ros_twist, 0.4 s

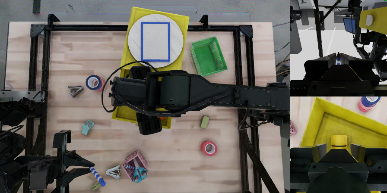R 23 19 190, -5 31 -95, 98 18 0, 51. L -156 147 253, -1 -100 0, 100 -1 -1, 9. Camera 1 3 699, 8 -2 -100, 0 -100 2

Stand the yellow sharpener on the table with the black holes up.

right_twist: {linear: {x: 0.000, y: 0.000, z: -0.026}, angular: {x: -0.05, y: 0.00, z: 0.00}}
right_gripper: {position: 0.050}
left_twist: {linear: {x: 0.000, y: 0.000, z: 0.000}, angular: {x: 0.00, y: 0.00, z: 0.00}}
left_gripper: {position: 0.000}
